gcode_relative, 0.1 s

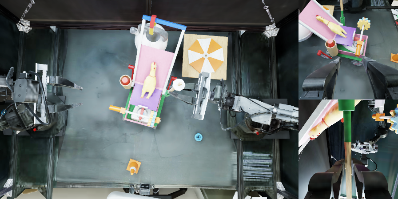R 89 -79 280, 18 98 5, -98 18 1, 9. L 60 199 334, 1 -87 -50, -100 -1 0, 36. Camera 11 3 855, 8 -1 -100, 1 -100 2

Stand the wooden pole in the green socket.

T1 G91 G1 X0.0 Y0.0 Z-1.7 A-0.1 B0.4 C0.0 S0.0
T2 G91 G1 X0.0 Y0.0 Z0.0 A0.0 B0.0 C0.0 S36.3
